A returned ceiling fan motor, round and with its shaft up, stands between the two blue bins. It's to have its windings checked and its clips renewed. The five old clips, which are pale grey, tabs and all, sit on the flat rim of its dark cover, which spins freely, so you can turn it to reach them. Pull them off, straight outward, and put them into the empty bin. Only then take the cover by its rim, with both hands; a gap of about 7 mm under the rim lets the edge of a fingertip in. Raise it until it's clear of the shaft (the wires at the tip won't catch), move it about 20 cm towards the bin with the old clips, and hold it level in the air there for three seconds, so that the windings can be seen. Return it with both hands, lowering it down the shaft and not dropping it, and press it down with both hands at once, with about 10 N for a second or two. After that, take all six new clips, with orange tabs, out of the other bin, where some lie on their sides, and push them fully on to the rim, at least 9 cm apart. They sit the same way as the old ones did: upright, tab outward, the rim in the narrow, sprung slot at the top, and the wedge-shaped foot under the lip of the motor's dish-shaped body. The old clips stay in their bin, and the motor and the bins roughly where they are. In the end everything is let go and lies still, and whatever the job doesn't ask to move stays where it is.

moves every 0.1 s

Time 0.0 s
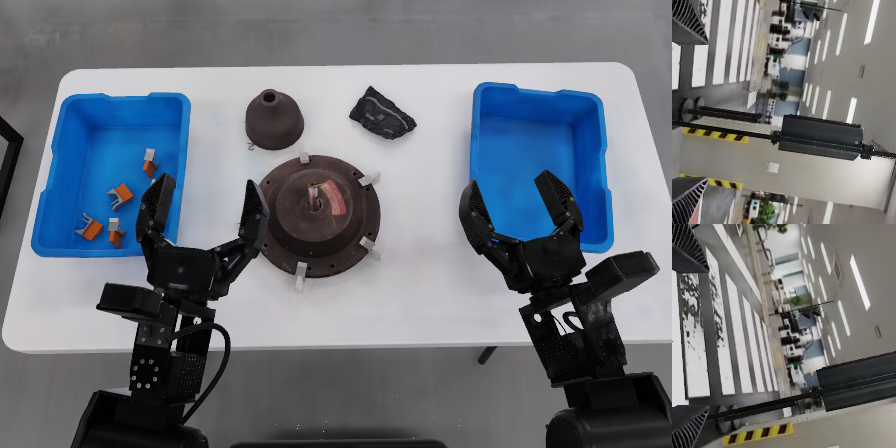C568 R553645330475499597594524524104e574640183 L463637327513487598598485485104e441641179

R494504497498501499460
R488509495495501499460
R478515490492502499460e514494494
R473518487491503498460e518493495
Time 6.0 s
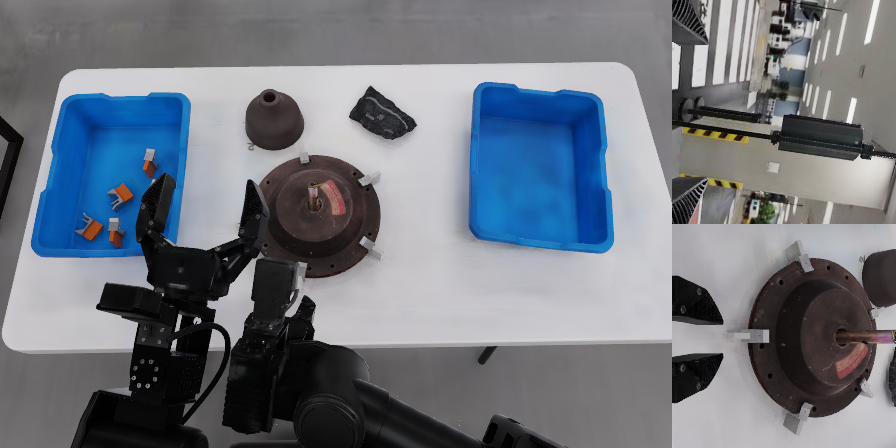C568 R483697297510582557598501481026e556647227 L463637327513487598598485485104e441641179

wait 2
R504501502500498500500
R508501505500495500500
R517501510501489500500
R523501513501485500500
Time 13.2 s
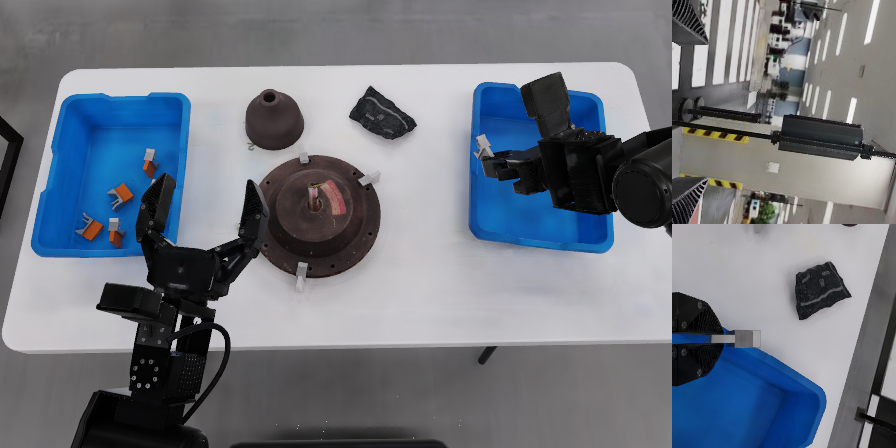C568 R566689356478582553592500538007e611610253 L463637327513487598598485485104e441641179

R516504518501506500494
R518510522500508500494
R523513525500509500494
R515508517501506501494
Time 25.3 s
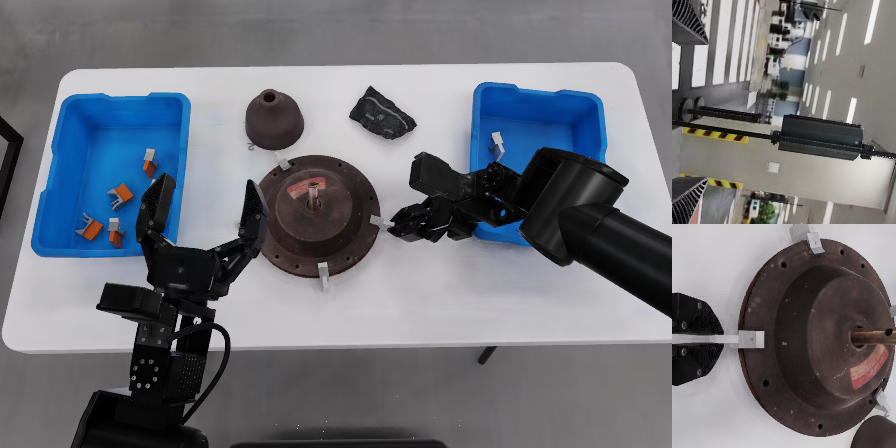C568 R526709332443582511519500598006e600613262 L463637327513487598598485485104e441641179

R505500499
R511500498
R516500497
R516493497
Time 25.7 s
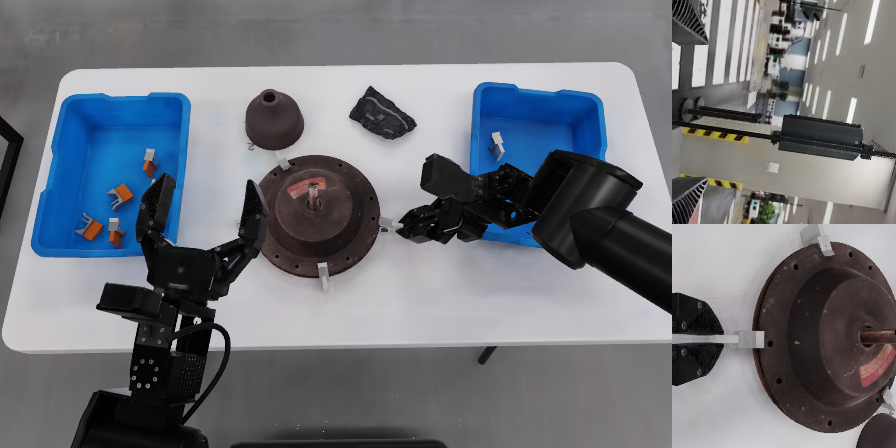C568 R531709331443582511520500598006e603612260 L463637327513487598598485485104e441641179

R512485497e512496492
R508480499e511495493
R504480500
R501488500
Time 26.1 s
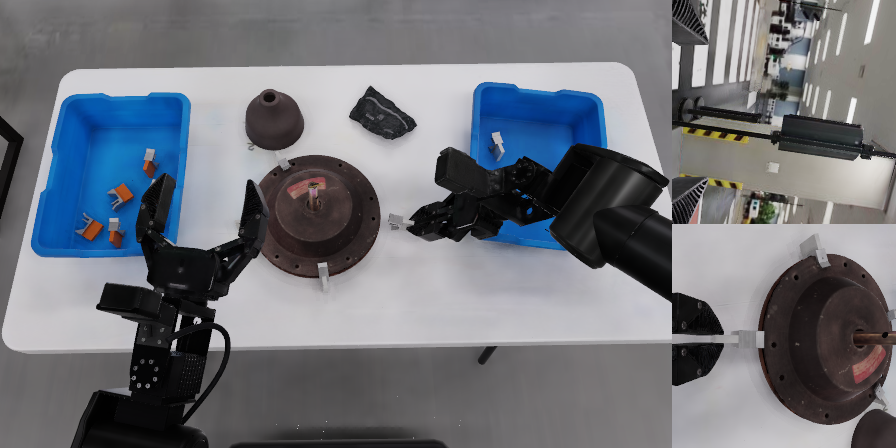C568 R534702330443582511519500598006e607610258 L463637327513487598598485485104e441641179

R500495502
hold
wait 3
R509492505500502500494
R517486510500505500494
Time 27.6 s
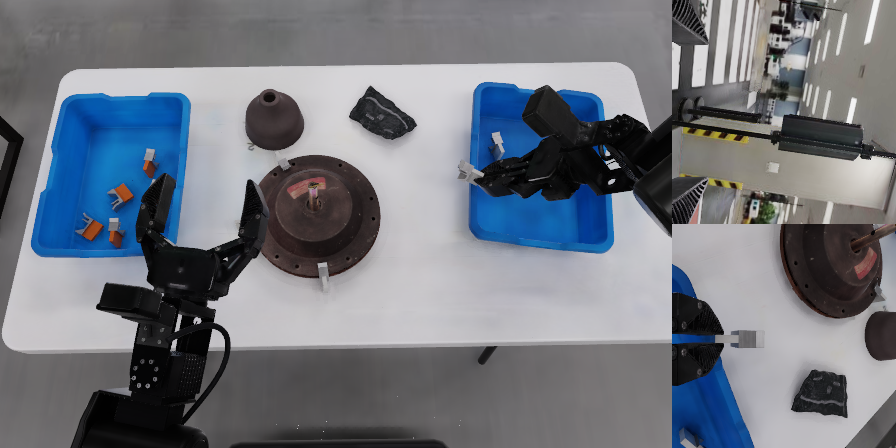C568 R563689346449582527548501588006e615602254 L463637327513487598598485485104e441641179

R522500512500506499494
R520505512501506500494
R525512514501508500494
R531516514500509500494
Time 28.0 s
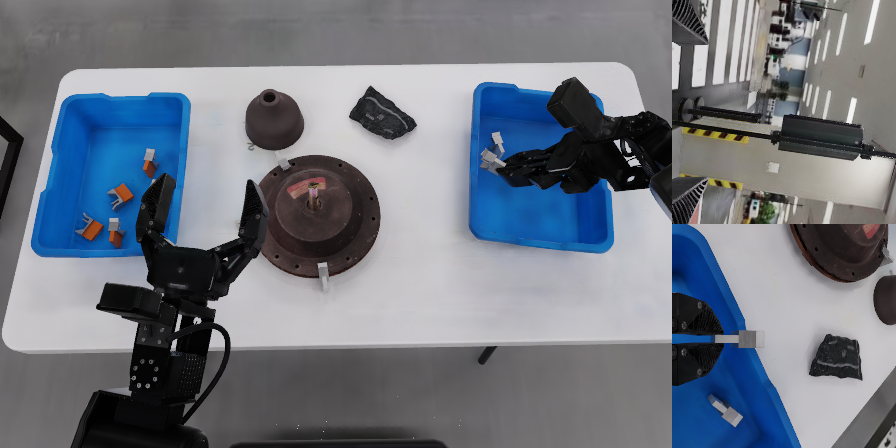C568 R571691351452582532556500583006e614603255 L463637327513487598598485485104e441641179

R518510508499505500494
R513517507499504500494e490513503
R512526510500505500494e484518506
R513527507500506500494
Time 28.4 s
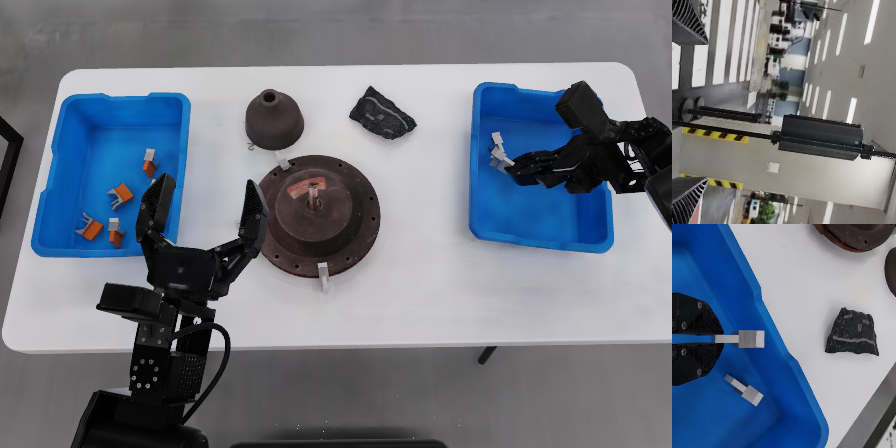C568 R578699356455582536562500578006e609608257 L463637327513487598598485485104e441641179

R507529504500503500494
R500533504
R498526499
R501516498
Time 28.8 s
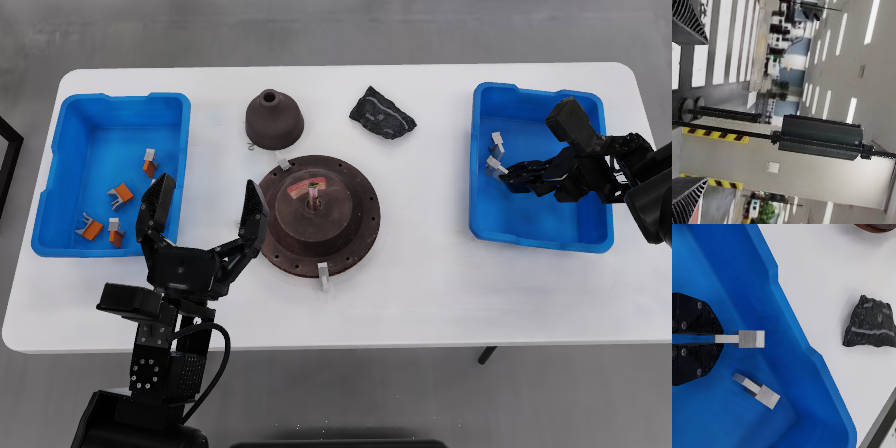C568 R579709357455581537564500577006e602613260 L463637327513487598598485485104e441641179

R501511500
R499507499499500499515
R500503499499500499515
R501500500500500500513
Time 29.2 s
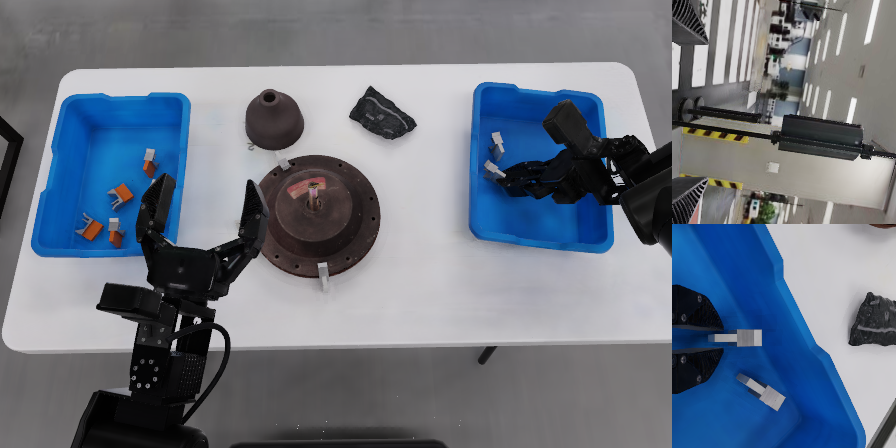C568 R578711357455582536564500577017e600614261 L463637327513487598598485485104e441641179

R501501499500500500505
hold
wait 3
R502492499
R503484498
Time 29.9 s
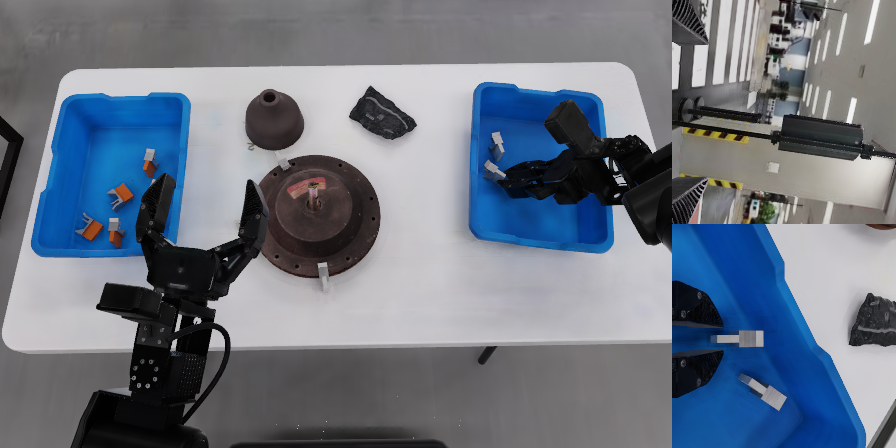C568 R579710357456582536564501577020e601613261 L463637327513487598598485485104e441641179

R501472497
R498463496
R491459496
R485459496
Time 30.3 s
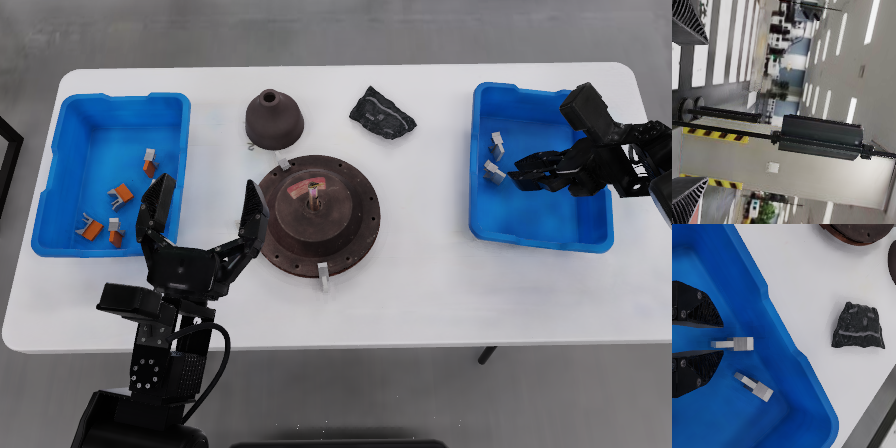C568 R578696354456582536564501576020e612606255 L463637327513487598598485485104e441641179

R484467497
R489475498
R494487499
R498494501
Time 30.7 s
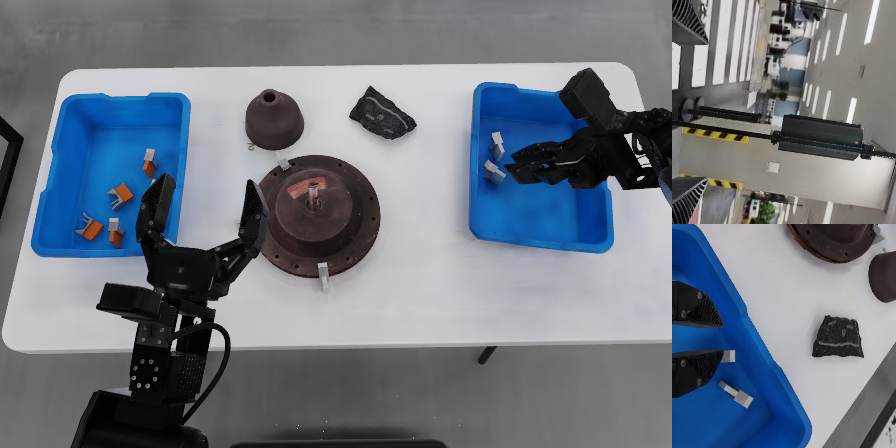C568 R575688353455582536564501577020e616603253 L463637327513487598598485485104e441641179

hold
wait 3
R494500497500501500505
R487501492500503500505
R477504484500505500500
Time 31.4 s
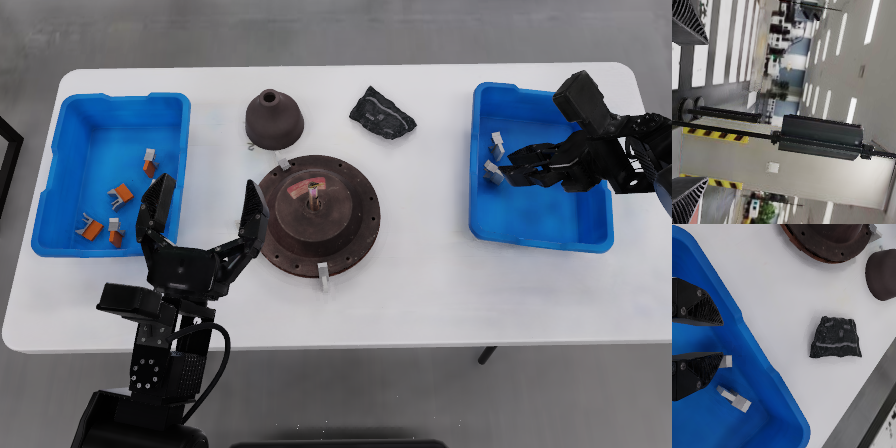C568 R571688351457582538567500574024e616603251 L463637327513487598598485485104e441641179

R471504479500506500500
R472504480500504501500
R473502481500504501500
R472502479500506500500
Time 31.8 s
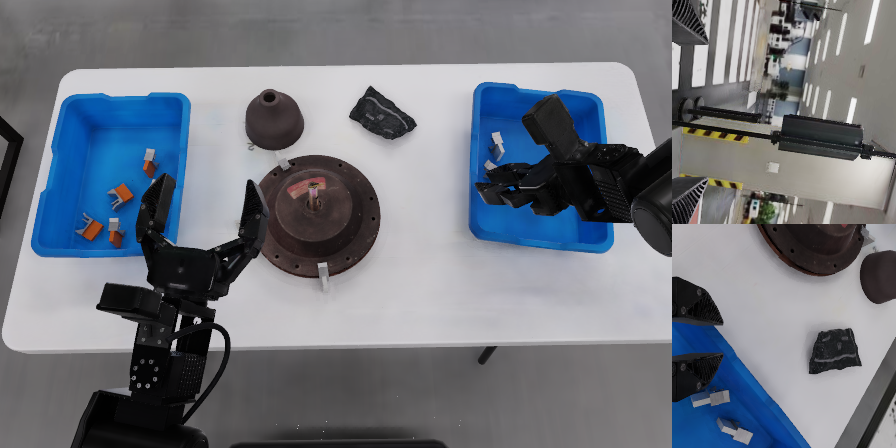C568 R562689345460582542573500569025e618605248 L463637327513487598598485485104e441641179

R469502478500506500500
R469503478499506500500
R468503478499506501500
R468502478500505501500
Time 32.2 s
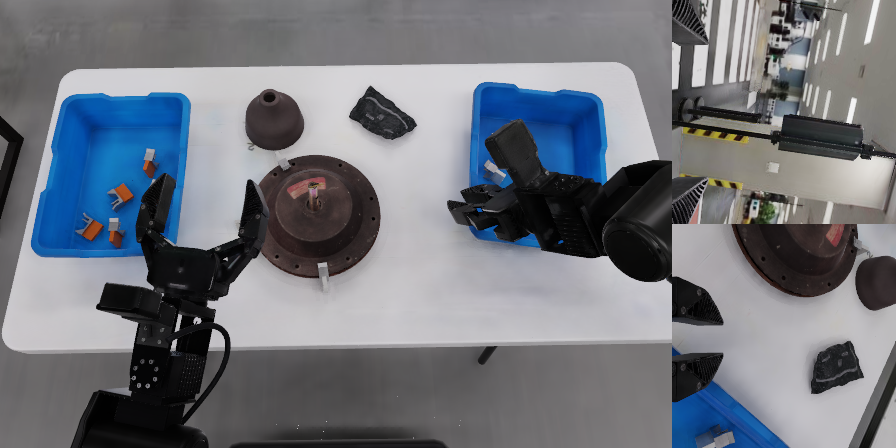C568 R549690335466582546580500560025e617609245 L463637327513487598598485485104e441641179

R469503477500505501500
R468504477500506501500e489522491
R469505477499506501500e487524490
R468505476499506501500
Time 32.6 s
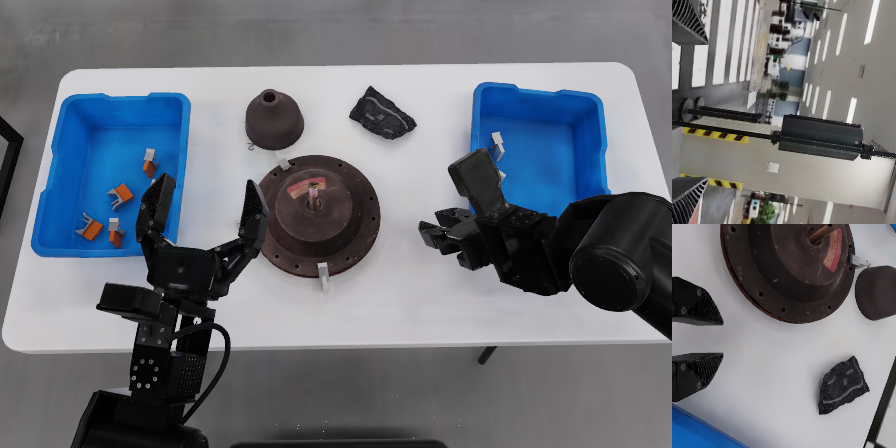C568 R538691327471582549585499552025e613617242 L463637327513487598598485485104e441641179

R469504477500507501500
R468504476500506501500
R469504477499506501500
R468504477499506501500
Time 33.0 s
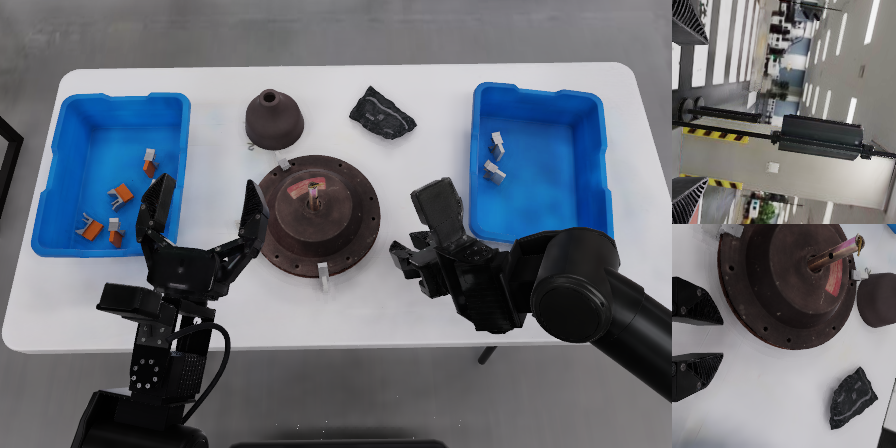C568 R527693318476582552590499543025e606625238 L463637327513487598598485485104e441641179

R469505477500506501500
R468506475500506501500
R468506474499506501500
R468505475499506501500
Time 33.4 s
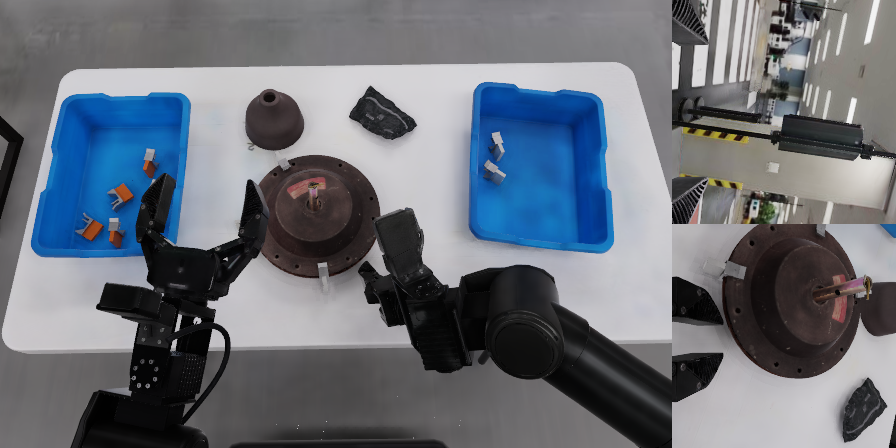C568 R515694309481582555594499533025e597633234 L463637327513487598598485485104e441641179

R469505476499506501500
R469505475499506501500
R472505478499506501500e473517483
R480504484499503501500
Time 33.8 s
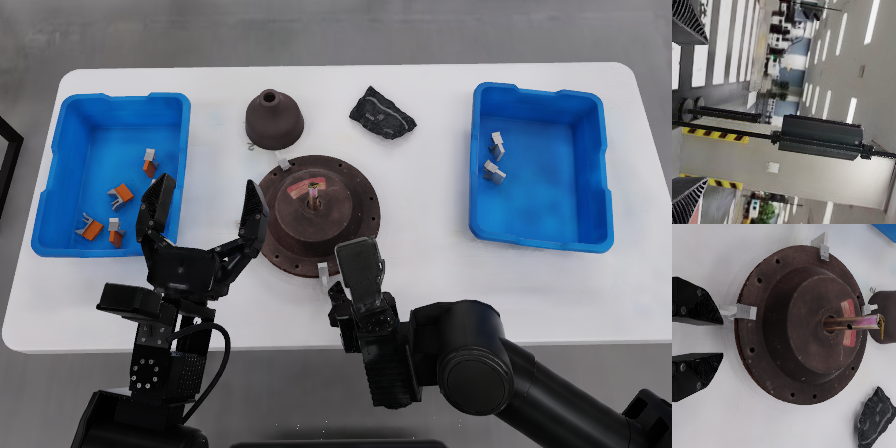C568 R504695301486582556597500526025e587640229 L463637327513487598598485485104e441641179

R485507489499504501500
R487509494500505500500
R485510491499503501500
R489508493499503500500
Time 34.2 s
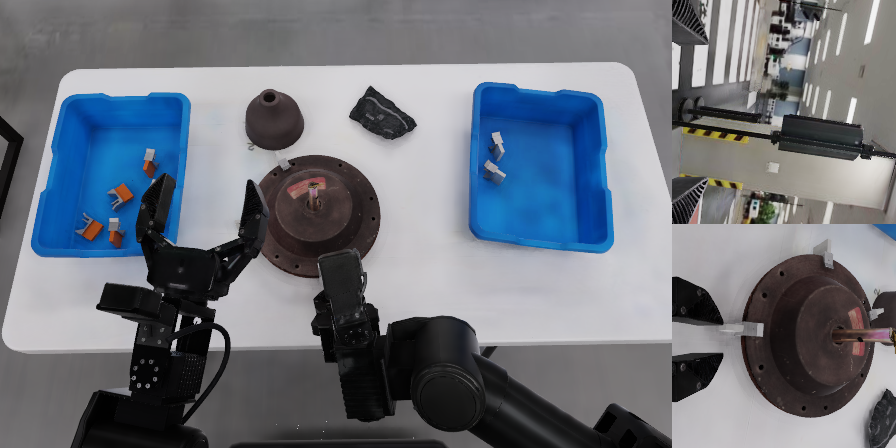C568 R500698299488582557598500520025e582643227 L463637327513487598598485485104e441641179

R492506495
R493504496500501500500
R496505499500502500500e493503494
R496507500
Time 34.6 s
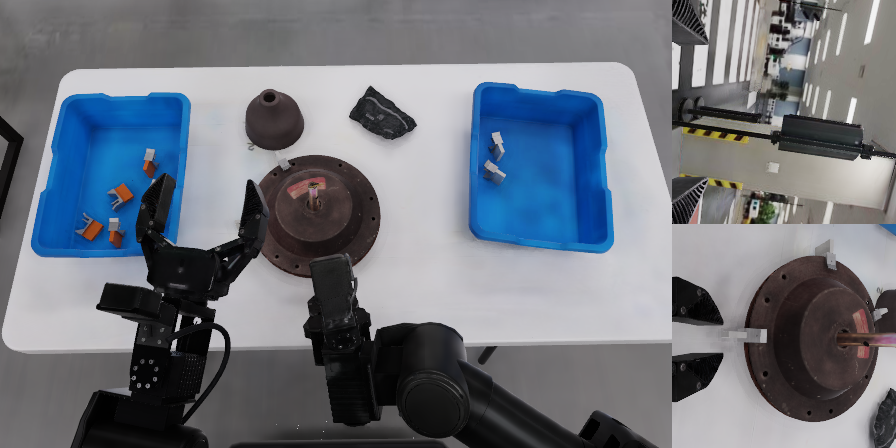C568 R498700298490582557598500517025e579644225 L463637327513487598598485485104e441641179

R497508501500502501500
R498507503
R497505499
R497502499
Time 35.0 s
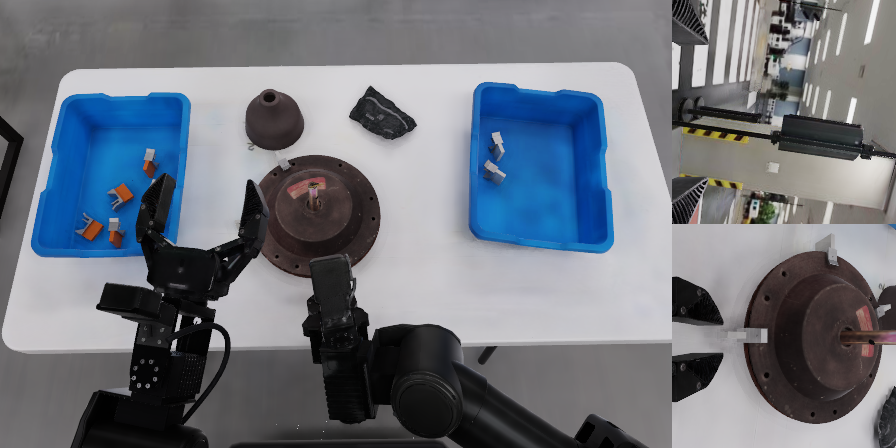C568 R497702299491581557599500516025e578645225 L463637327513487598598485485104e441641179

R497500499
R498500499
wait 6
R499506503500501500500
R498511506
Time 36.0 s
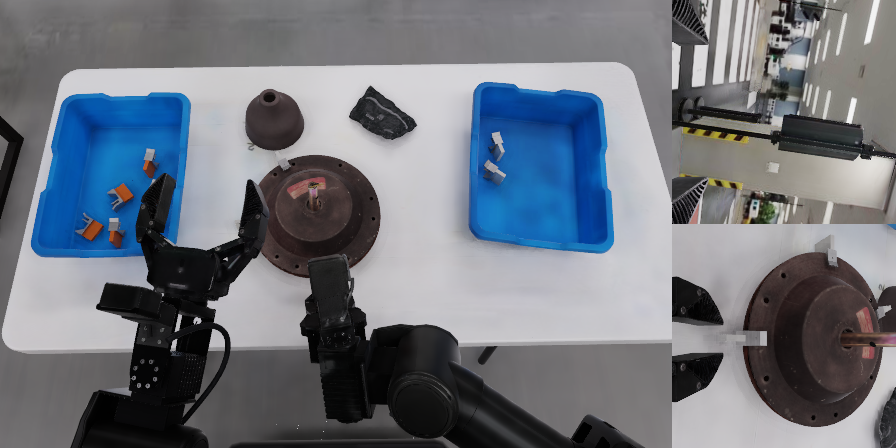C568 R496703300491581557599501515025e577645225 L463637327513487598598485485104e441641179

R498515509
R498517512499501499500
R504513510499497499500
R510508508500492500500
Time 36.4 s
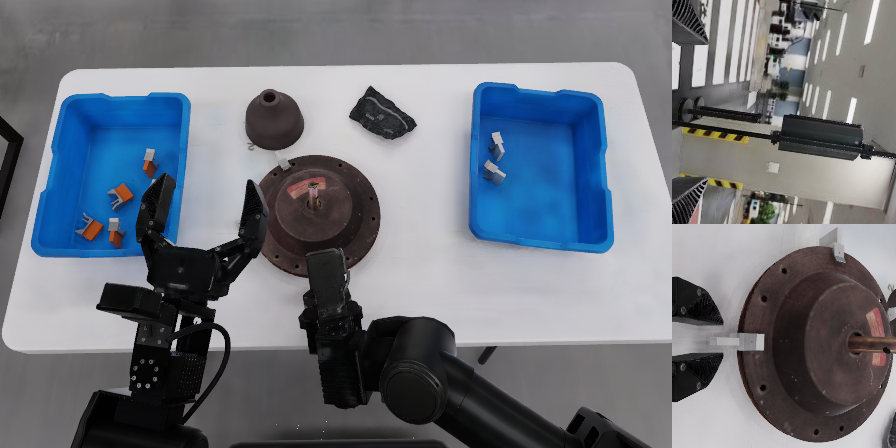C568 R496709303489582556598501519025e577644228 L463637327513487598598485485104e441641179

R521504509501486499500
R524500509501482499500
R527498512501481499500
R526497513501481499500
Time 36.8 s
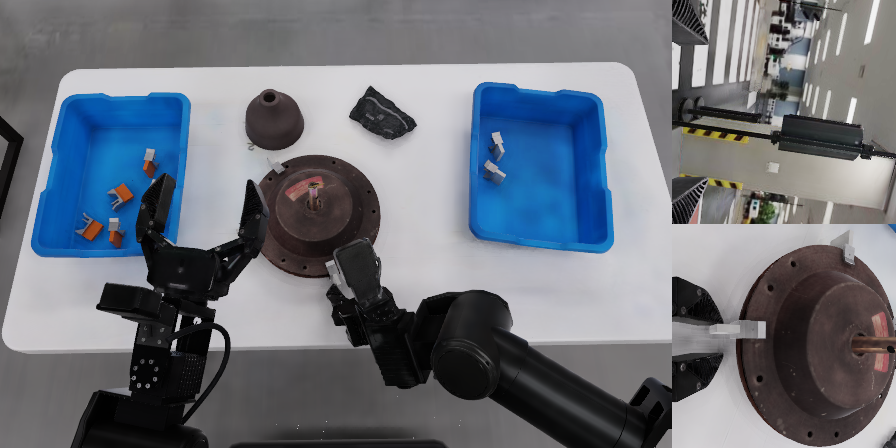C568 R505710306474582551590501544025e591637234 L463637327513487598598485485104e441641179

R526497515501481499500
R525498517501480499500
R524499519501481499500
R524499520501481498500
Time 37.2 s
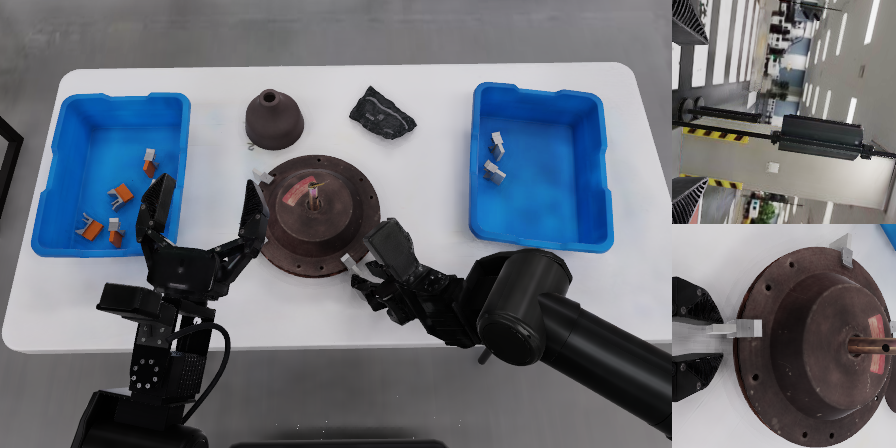C568 R512709311461581543576502565025e601628241 L463637327513487598598485485104e441641179

R522499521501481498500
R521499523501481499500
R519500524500482499500
R519501525500482499500
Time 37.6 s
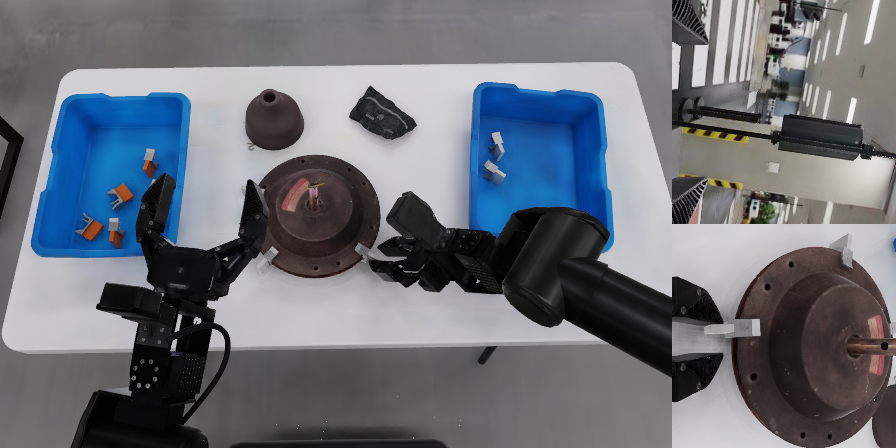C568 R519709320449581528550502587025e605619251 L463637327513487598598485485104e441641179

R517500526501482499500
R516500526501482499500
R511500527501481499500
R511500529501481499500
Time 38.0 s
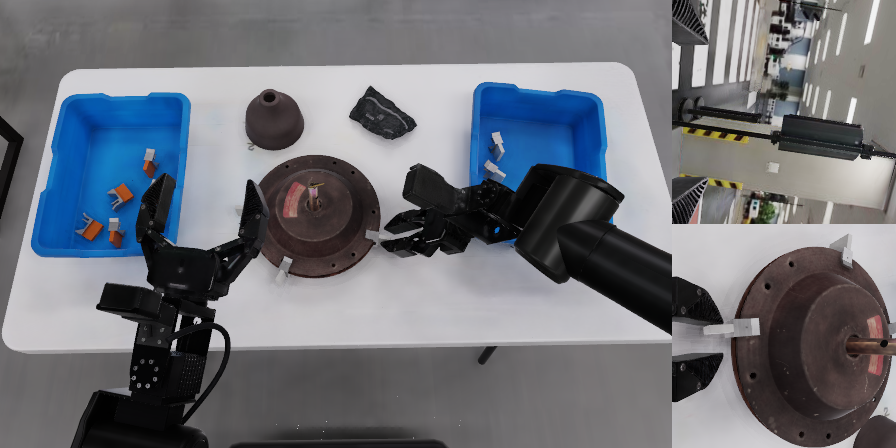C568 R523709328444581514526501597025e602615258 L463637327513487598598485485104e441641179

R509500529501482499500
R509501530501483499500
R506501525500486499500
R506501520500491499500
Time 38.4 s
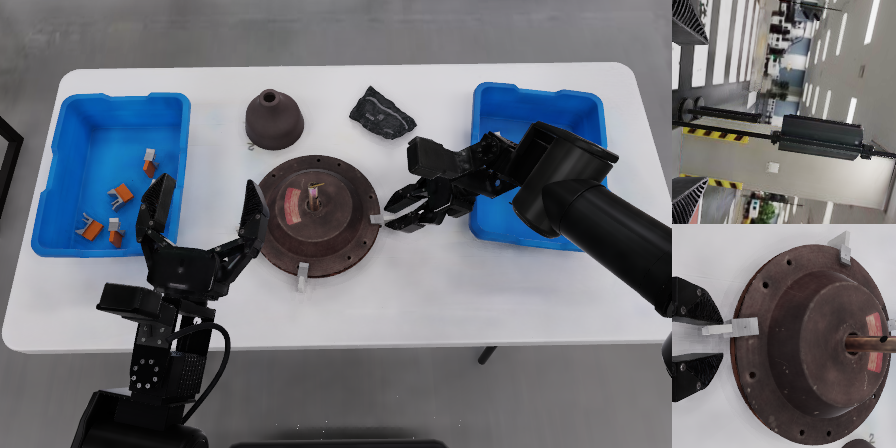C568 R525709338442581498498501600025e588614269 L463637327513487598598485485104e441641179

R505500512501496499475
R504500506501500499475
R502500502500500500484
R501500501500500500494
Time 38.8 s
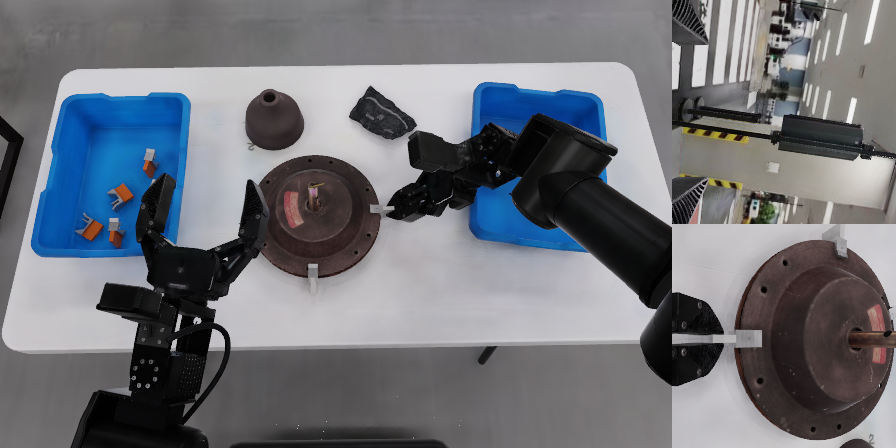C568 R526709340442582497495500600006e584614271 L463637327513487598598485485104e441641179

R501500501500501500494
R501499501500501500494
R504499501
R507500501
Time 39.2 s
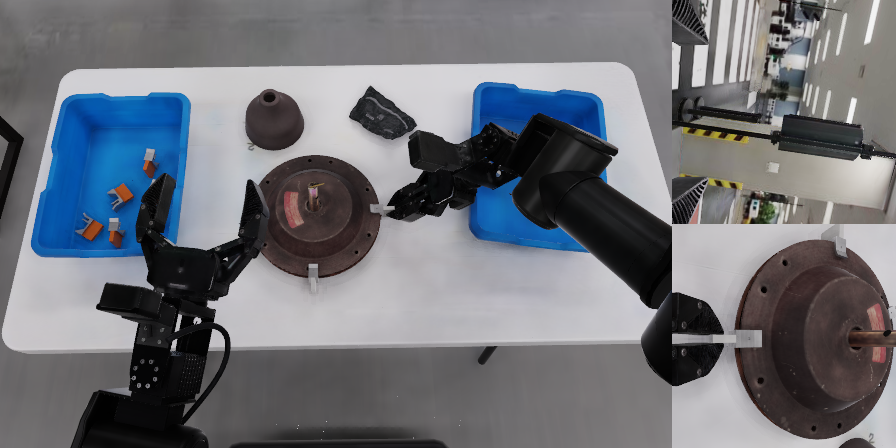C568 R526709340442582497496500600006e584614271 L463637327513487598598485485104e441641179

R513500501
R517500501
R516493501
R513485501
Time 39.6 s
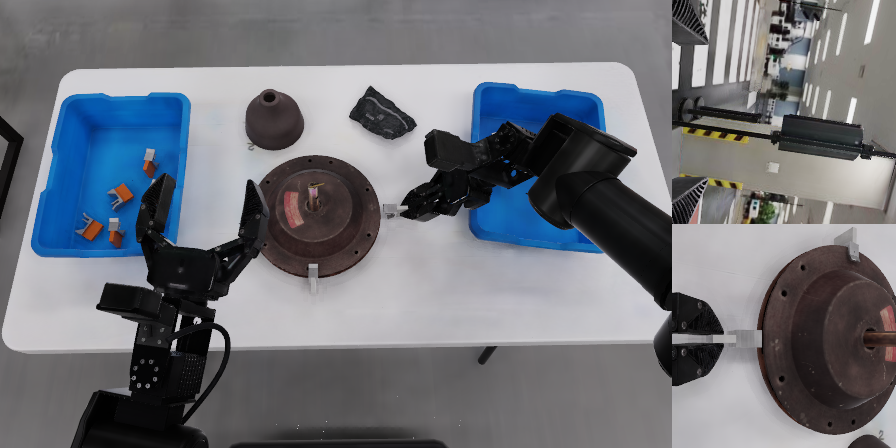C568 R532708340443582497496501600006e587613270 L463637327513487598598485485104e441641179

R507479502
R503478502
R500486501
R499495501
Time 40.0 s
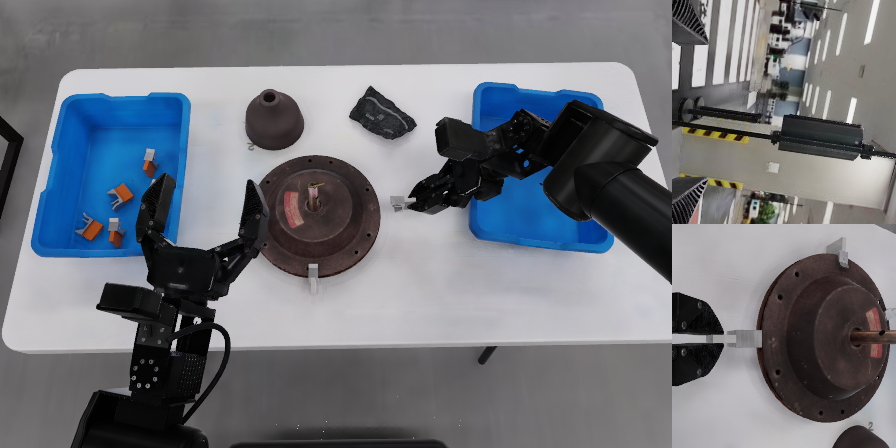C568 R534702340442582498496500600006e593610269 L463637327513487598598485485104e441641179

hold
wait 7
R509492501500504500494
R518484503500507500494
R533473506501512499494
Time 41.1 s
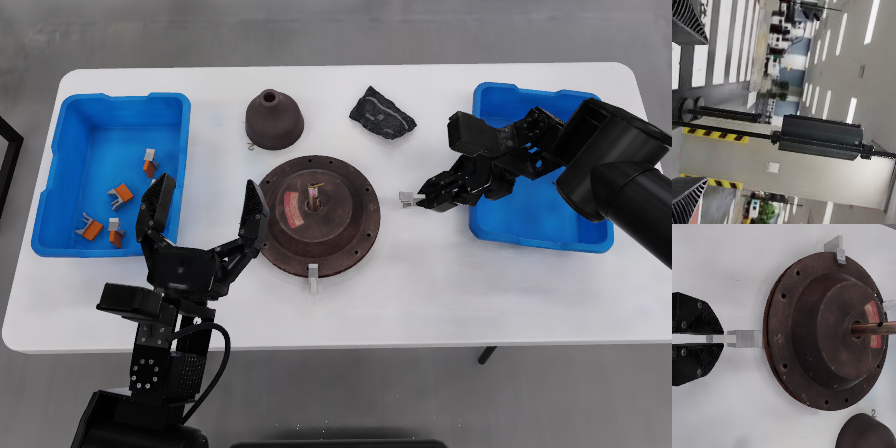C568 R539698341442582502504501600007e599608266 L463637327513487598598485485104e441641179

R540465507501516500494
R541473507501515500494
R536486506501512500494
R533493504500511500494
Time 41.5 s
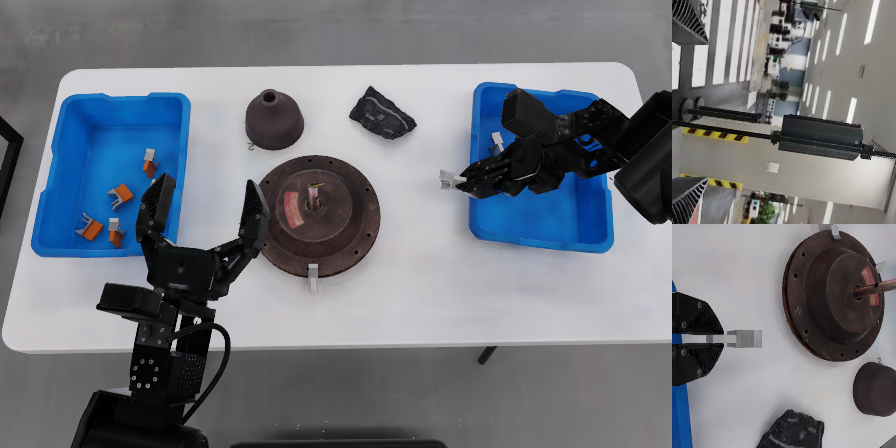C568 R555689344444582514525501597007e611602260 L463637327513487598598485485104e441641179

R523497502500507499494
R522499503500507500494
R529501504500509500494
R541504506500512499494
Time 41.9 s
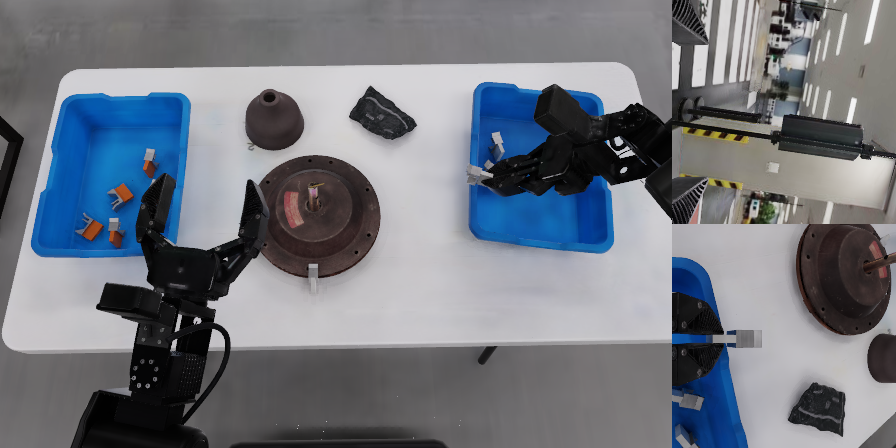C568 R566689345446582520536501593007e614601256 L463637327513487598598485485104e441641179

R526502504500508499494
R524508502500508499494
R528513504501510500494e502509491
R537518503500512500494e501510491
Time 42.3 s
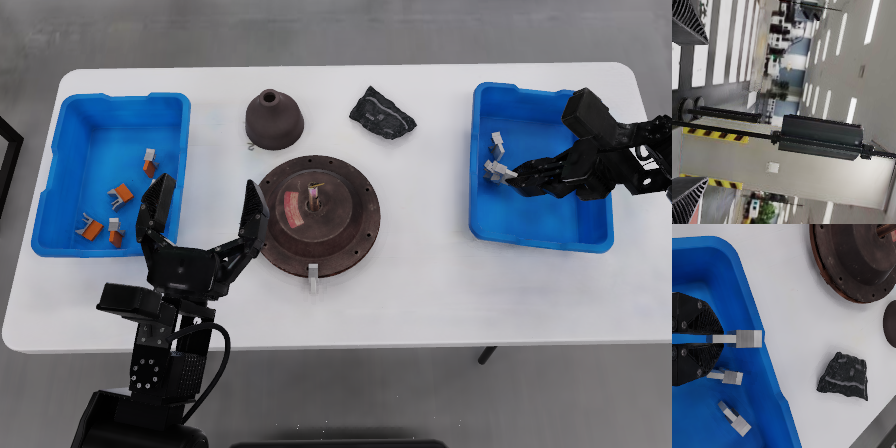C568 R577692347449582528548500588007e616602253 L463637327513487598598485485104e441641179

R524512503500508500494
R521513503500507500494
R525518505500509500494
R531523503500511499494
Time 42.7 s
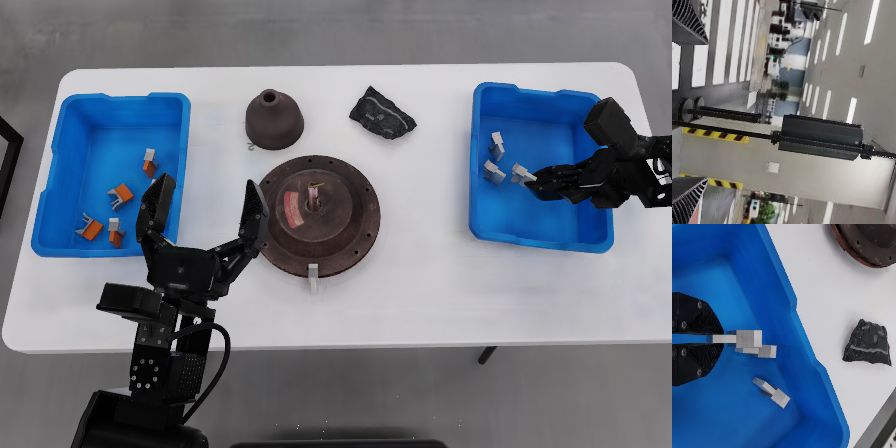C568 R587699348453582534559500581007e614605253 L463637327513487598598485485104e441641179

R520528504500508499494
R510534503500504500494
R503524501
R504514498
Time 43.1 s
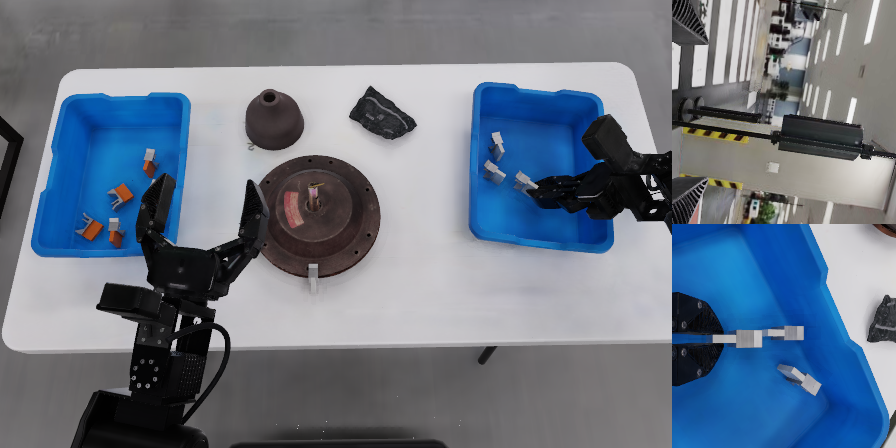C568 R590709350455581537563500577007e609611255 L463637327513487598598485485104e441641179

R502509501
R500507500500500499515
R501504499499500499515
R501501499499500499512
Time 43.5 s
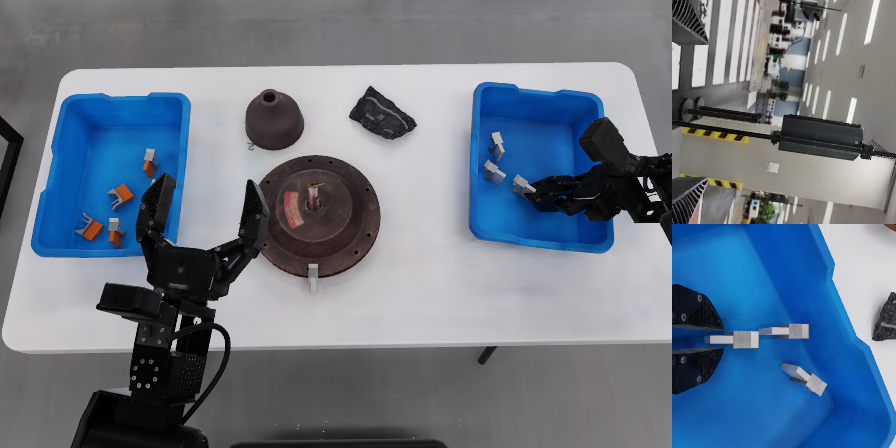C568 R590711350455582536563500577016e607612256 L463637327513487598598485485104e441641179

R501501500500500500505
hold
hold
hold
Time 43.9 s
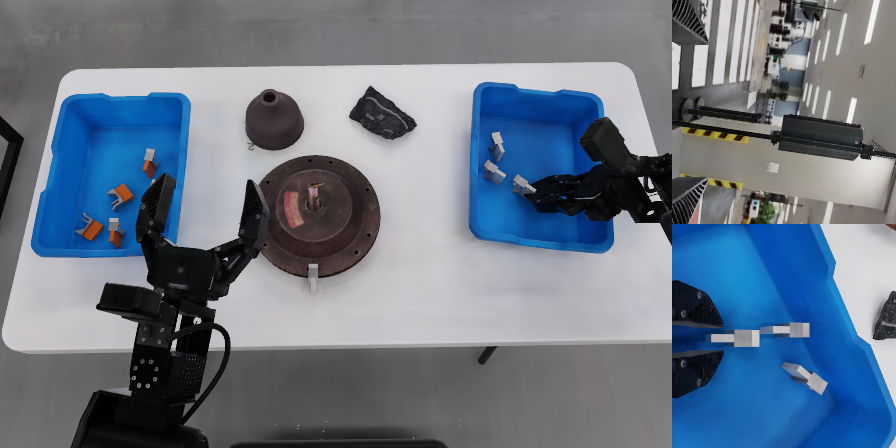C568 R591711350455582537564500577020e607612256 L463637327513487598598485485104e441641179

R501492498
R502484497
R503472497
R500463497
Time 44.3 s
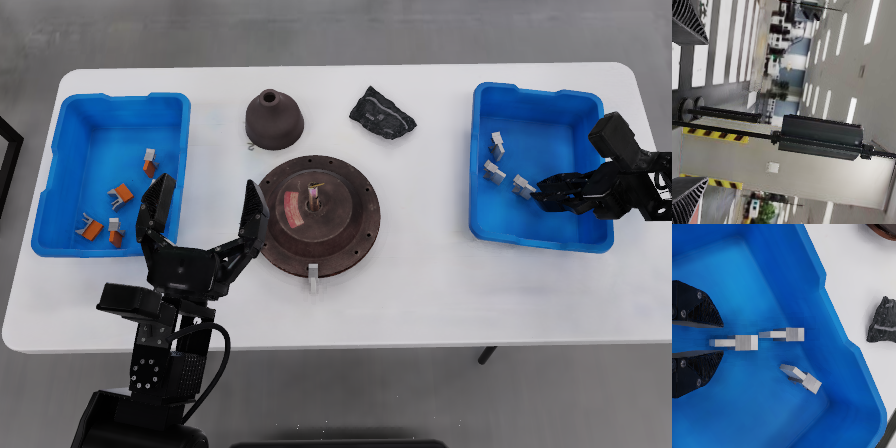C568 R591704348455582536564501577021e613607252 L463637327513487598598485485104e441641179

R492459498
R486460497
R485467498
R490475499
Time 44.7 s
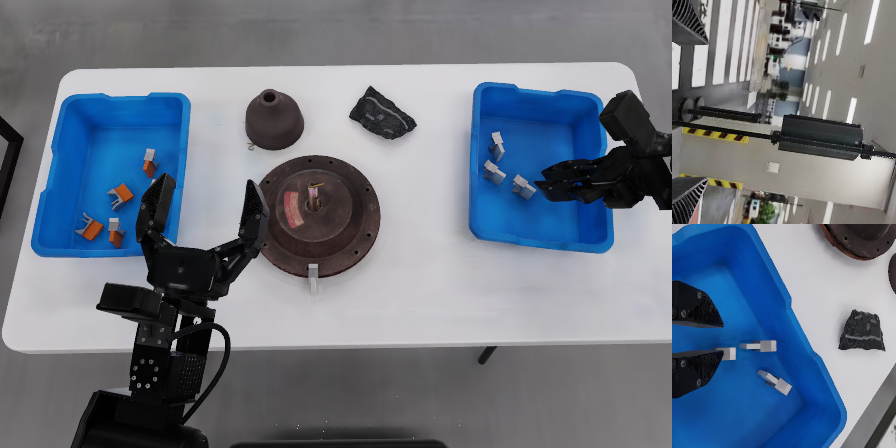C568 R588691346455582536564501577021e620600248 L463637327513487598598485485104e441641179

R495487500e503499495
R499494502e500503497
hold
hold
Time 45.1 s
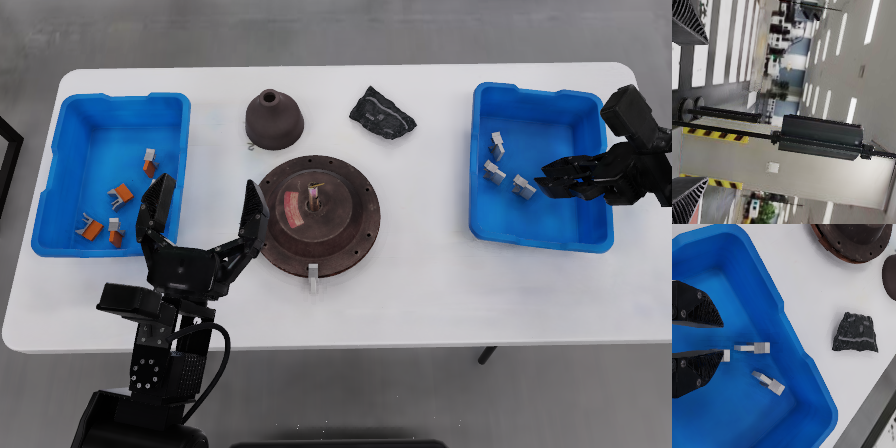C568 R586688346455582536564500577021e621600246 L463637327513487598598485485104e441641179

hold
hold
R493501497500502500500
R486502493500503500500
R476502487500504500500
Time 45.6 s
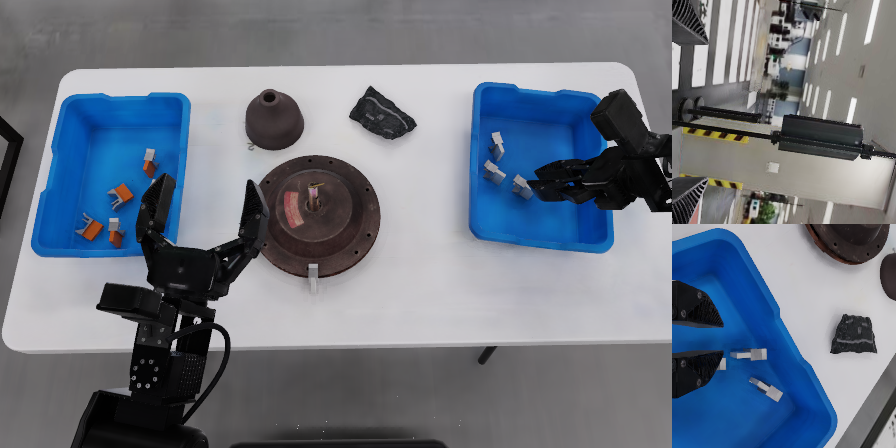C568 R582688345457582538566500575021e622600245 L463637327513487598598485485104e441641179

R471502485500506500500
R471502485500505500500
R472502485500505500500
R471501484500506500500
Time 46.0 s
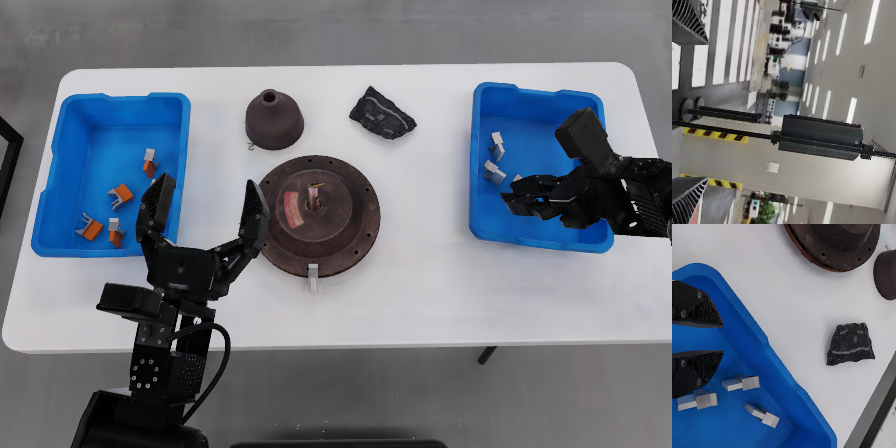C568 R571689339461582542573500568021e623601242 L463637327513487598598485485104e441641179

R468501483500506500500
R468501483500506500500
R466500483500506501500
R466500483500506501500
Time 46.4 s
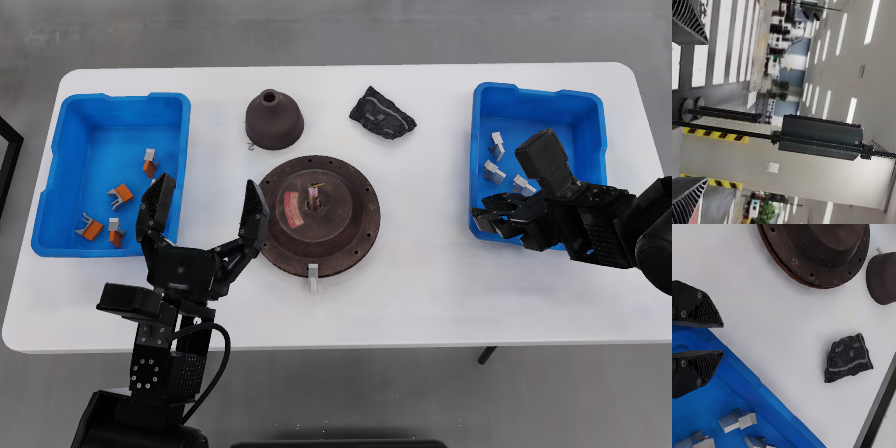C568 R559690333465582546579500562021e622603241 L463637327513487598598485485104e441641179

R467501483500507500500
R466501483500506500500e490520497
R467501483499506501500e489522496
R467501483499507501500
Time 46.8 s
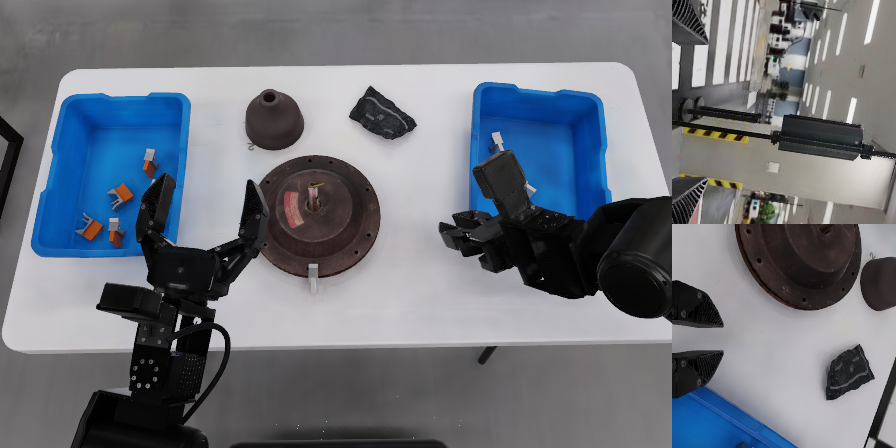C568 R545690326471582549586500552021e618611240 L463637327513487598598485485104e441641179

R468503482500506501500
R467503481500506501500
R468504481500507501500
R466504482500506501500
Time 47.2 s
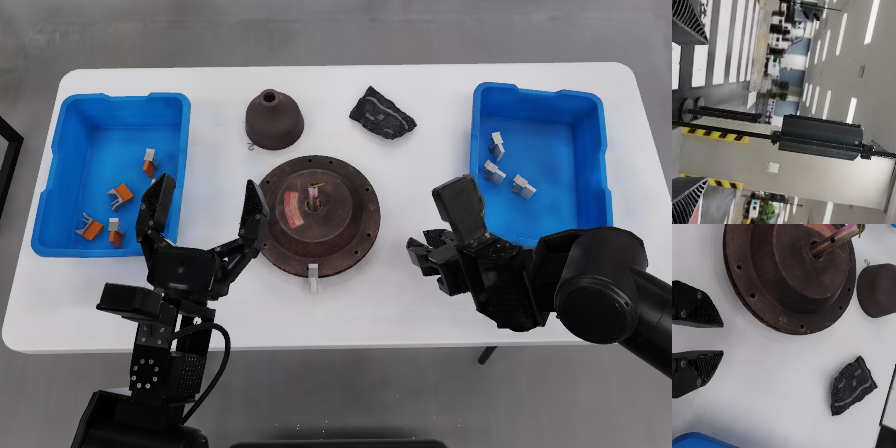C568 R532692319476581553590499543021e612620238 L463637327513487598598485485104e441641179

R468505481499506500500
R467505480499506501500
R467505480500506501500
R468506479499506501500
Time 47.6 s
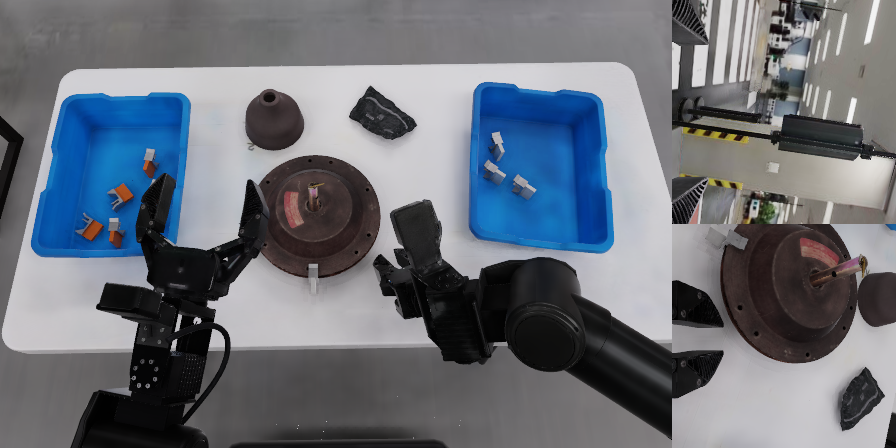C568 R520693312481581555594500534021e603629237 L463637327513487598598485485104e441641179

R467505480499506501500
R467505480499507500500e469524489
R468506480499507500500e467523487
R468506480499507501500
